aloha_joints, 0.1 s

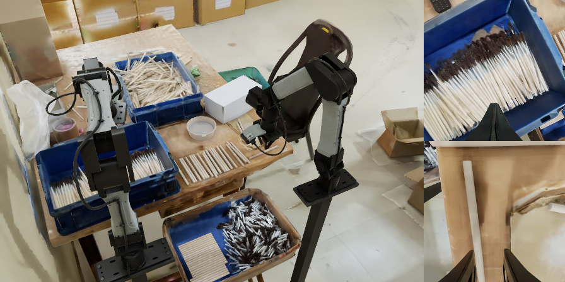R joints 16 98 50 -39 1 -79, 271 -254 33, 7 1 -100, 99 8 7, 26. L joints -7 83 87 -72 7 17, 314 268 271, 36 -17 -91, -43 -90 0, 0. Camera -587 363 981, 68 -31 -67, -42 -91 0
[-0.125, 1.441, 1.520, -1.250, 0.128, 0.290, 0.00, 0.278, 1.703, 0.878, -0.679, 0.012, -1.373, 0.26]

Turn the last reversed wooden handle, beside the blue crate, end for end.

[-0.125, 1.441, 1.520, -1.250, 0.128, 0.290, 0.00, 0.278, 1.761, 0.878, -0.676, 0.014, -1.381, 0.27]
